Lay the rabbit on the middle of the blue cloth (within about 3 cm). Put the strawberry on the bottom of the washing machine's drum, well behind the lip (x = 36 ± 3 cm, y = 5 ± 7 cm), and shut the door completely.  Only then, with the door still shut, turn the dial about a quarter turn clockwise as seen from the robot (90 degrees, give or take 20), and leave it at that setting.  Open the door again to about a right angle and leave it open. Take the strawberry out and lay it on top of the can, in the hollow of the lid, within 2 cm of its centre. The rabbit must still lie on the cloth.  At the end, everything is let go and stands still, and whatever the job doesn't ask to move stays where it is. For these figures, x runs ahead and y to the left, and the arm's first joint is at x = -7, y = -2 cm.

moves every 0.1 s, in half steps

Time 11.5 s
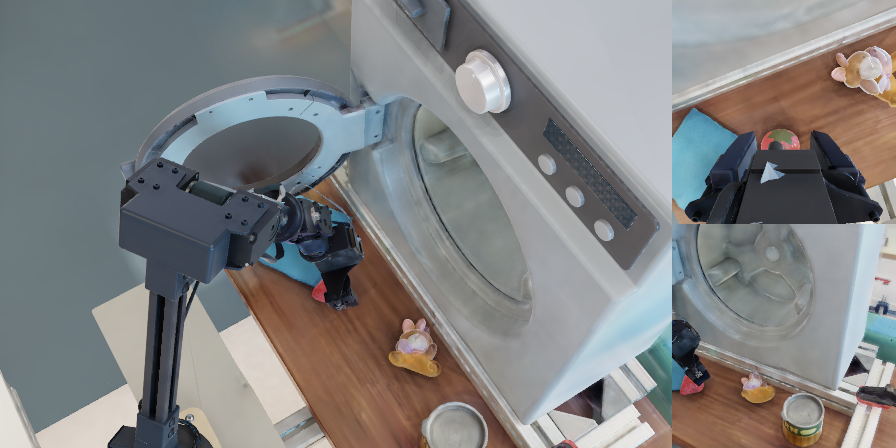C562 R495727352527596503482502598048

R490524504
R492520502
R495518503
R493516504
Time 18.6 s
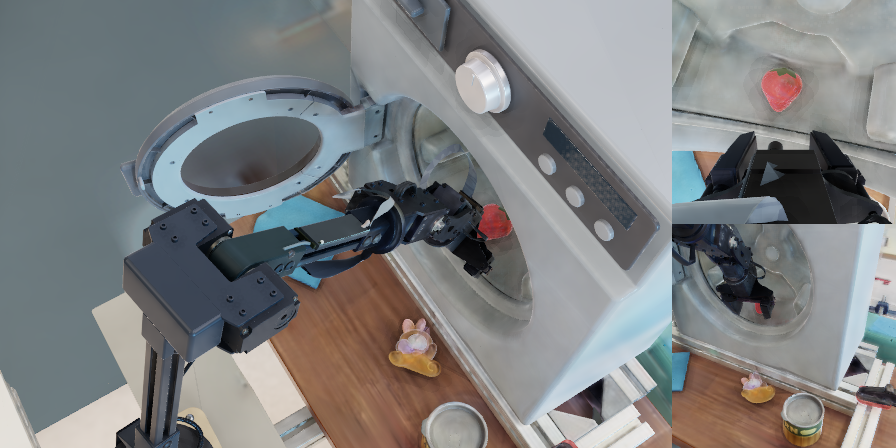C562 R525702349534592522430509571048

R422514445466460498500
R434526454466458498500
R453542461466458498500
R465552465465456496500
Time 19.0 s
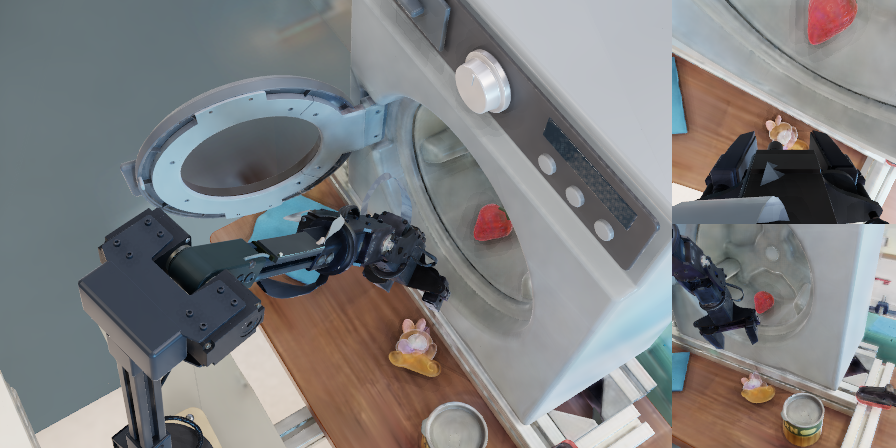C562 R514708340532594509414525544048

R484560474466456495500
R495568480467460497500
R502558487474468500500
R503546493482476502500
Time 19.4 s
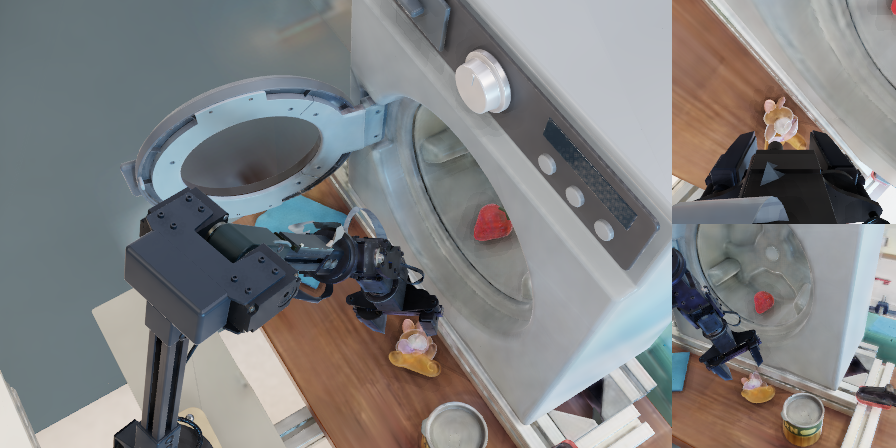C562 R513719335533594496407534516048

R504524500491486501500
R501510502
hold
hold
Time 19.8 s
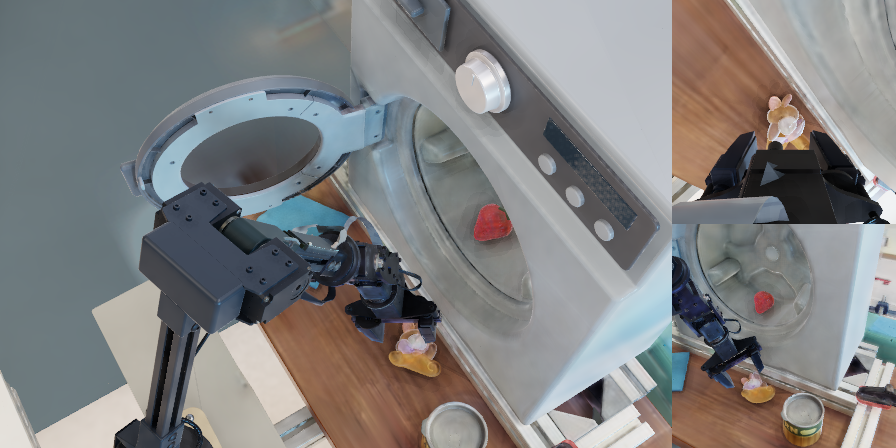C562 R513721334533594494406533511048

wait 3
R501506502
R506510501
R507512500
R507512500
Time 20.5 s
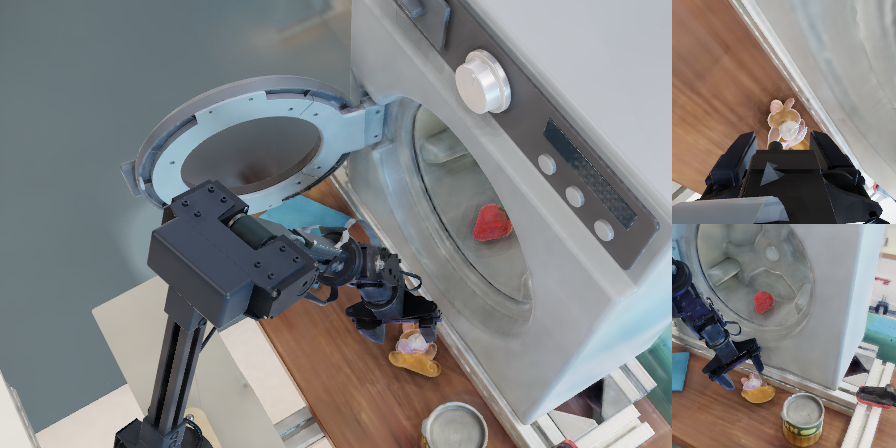C562 R513723335533594495406533508048

R507512500
R508514498
R507514496
R509514495
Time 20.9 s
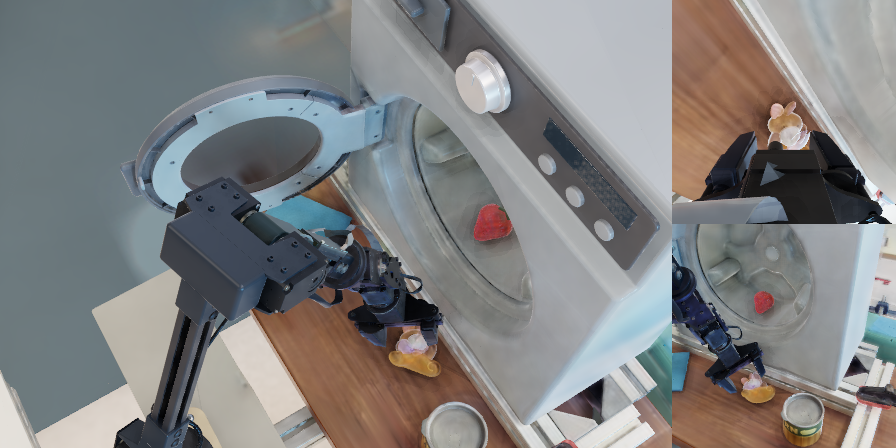C562 R514726335533594495406533507048

R509514495
R509512495
R507508496
R507508496
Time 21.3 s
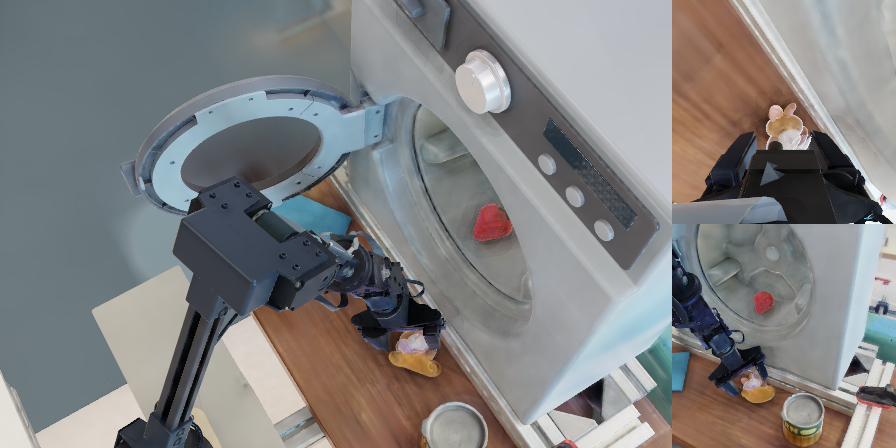C562 R515728335533594495406533507048

R507512496
R507514496
R507514496
R505508497
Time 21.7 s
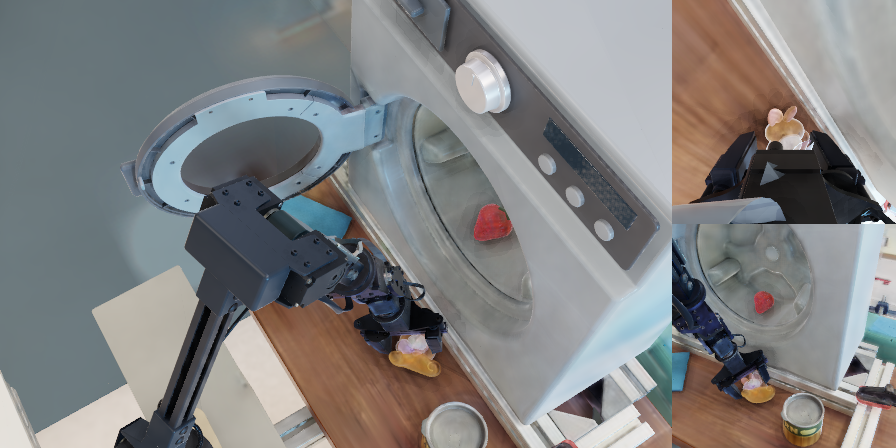C562 R516730334533594495406533507048

R507508496
R509510495
R507514493
R506514494
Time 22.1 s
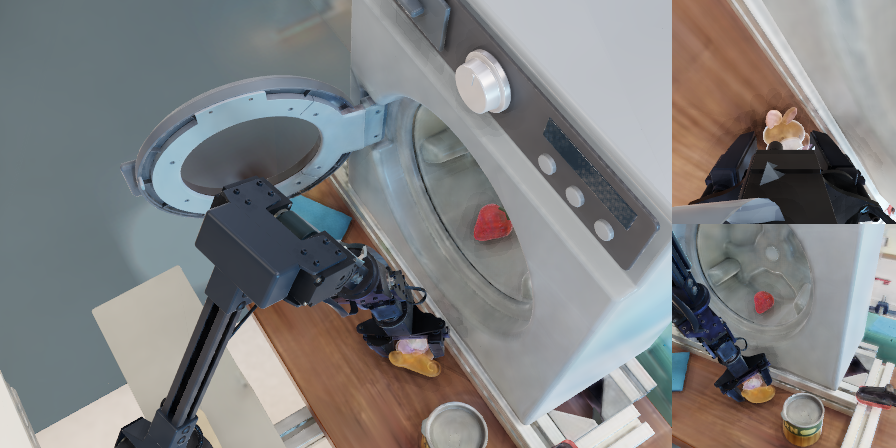C562 R517732334533594495406533507048

R505510497
R503504498502504499494
R503500498502504499494
R503500498500502500488
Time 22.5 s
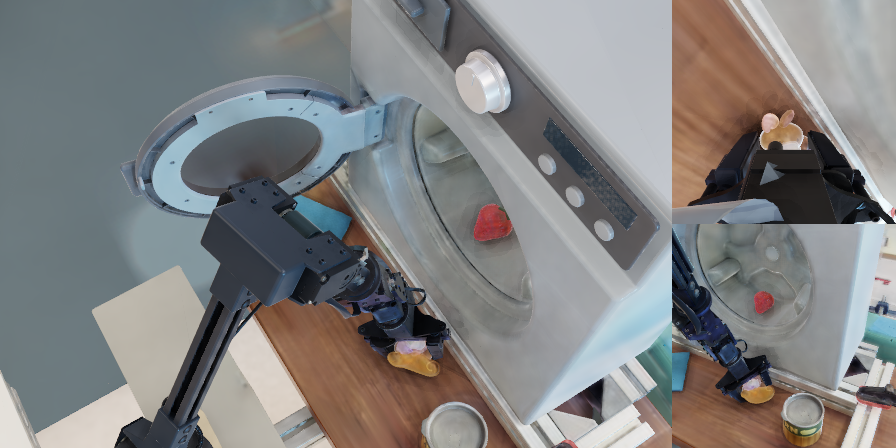C562 R517733334533594495406534508041

R502500496500502500488
R503500498502502499488
R501500497500502500488
R502500499500500500488
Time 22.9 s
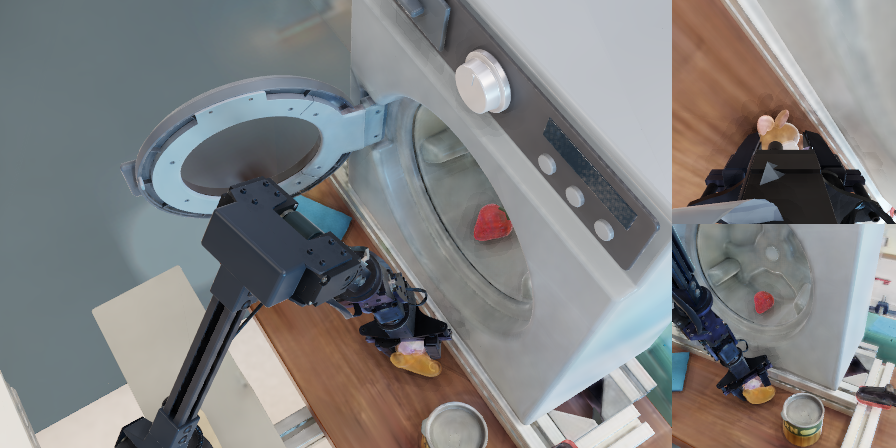C562 R517733334534594495406534509034

R501500497500502500488
R500500500500502500488
R500500500500500500494
R500500500500500500494
